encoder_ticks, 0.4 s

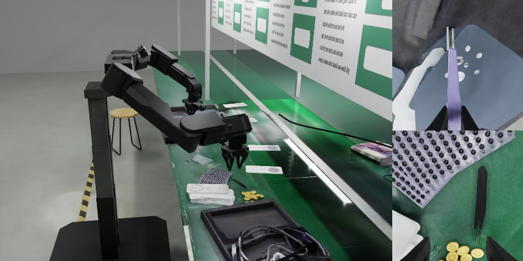R joints -58 38 60 -68 -28 89 55, 459 -278 87, -1 -2 -100, 92 39 -2, 47. L joints 82 -63 -110 98 72 -21 -76, 353 368 120, -12 19 -97, -87 -49 1, 11. Camera 88 -1758 806, 13 93 -34, 99 -14 0
1392,2479,2729,1273,1729,3061,2673,47,2983,1333,796,3162,2868,1812,1189,11

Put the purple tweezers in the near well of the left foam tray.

1381,2459,2741,1281,1829,3063,2583,47,2984,1182,791,3048,2927,1809,1217,0
